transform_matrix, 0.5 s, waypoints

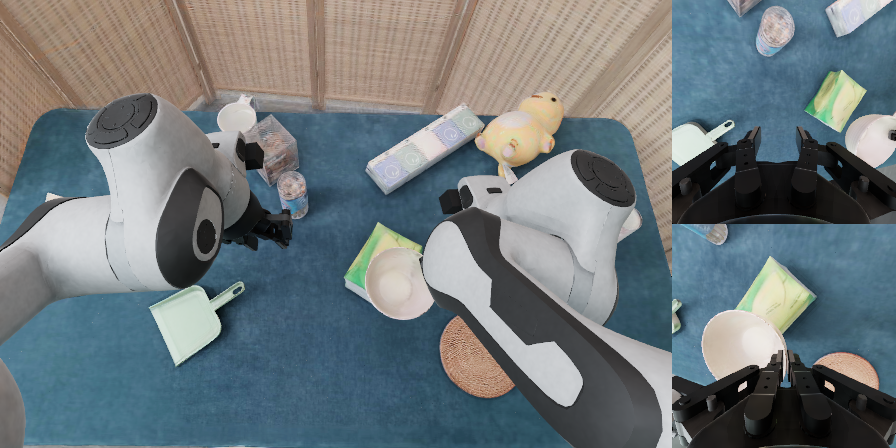R 431 -166 175, -6 25 -97, 23 -94 -26, 5. L 460 108 207, 1 -25 -97, 5 -97 25, 43. Camera 246 -8 838, 37 1 -93, 7 -100 1
right matrix: 0.972 0.229 -0.057 0.431 0.236 -0.939 0.250 -0.166 0.004 -0.257 -0.967 0.175; gripper: 0.005
left matrix: 0.998 0.053 0.013 0.460 0.055 -0.966 -0.254 0.108 -0.001 0.254 -0.967 0.207; gripper: 0.043

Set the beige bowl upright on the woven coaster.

right matrix: 0.920 0.380 -0.097 0.394 0.392 -0.893 0.223 -0.264 -0.002 -0.243 -0.970 0.168; gripper: 0.000
left matrix: 0.998 0.056 0.017 0.459 0.059 -0.966 -0.253 0.109 0.003 0.253 -0.967 0.209
